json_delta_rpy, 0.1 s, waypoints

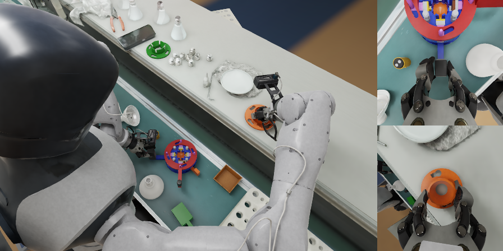R 562 -230 422, 29 43 -86, 81 -58 -2, 67. L 269 105 72, 40 -46 -79, -75 -66 0, 26. Camera 64 -334 1065, 38 35 -85, 68 -74 0

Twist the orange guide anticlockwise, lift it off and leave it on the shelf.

{"right": {"position": {"x": -1.0, "y": -0.9, "z": -1.2}, "rotation": {"roll": -0.2, "pitch": 0.2, "yaw": 0.3}, "grip": 0.66}, "left": {"position": {"x": 0.8, "y": 2.2, "z": -1.0}, "rotation": {"roll": 0.2, "pitch": -0.5, "yaw": 0.0}, "grip": 0.00}}
